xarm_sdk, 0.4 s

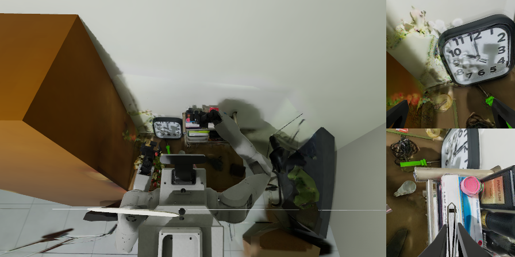R 557 -73 423, 26 52 -81, 96 -4 28, 12. L 442 235 321, 92 -2 -39, -15 -94 -32, 89. Camera -107 -28 1520, 49 -2 -87, -1 -100 1
right.set_servo_cartesian([557.3, -72.9, 422.8, 160.7, -30.6, 97.6])
right.set_gripper_position(109)
left.set_servo_cartesian([441.7, 235.0, 320.6, -141.0, -59.9, -44.2])
left.set_gripper_position(843)

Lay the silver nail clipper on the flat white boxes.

right.set_servo_cartesian([571.9, -71.0, 409.4, 160.4, -30.2, 98.1])
right.set_gripper_position(64)
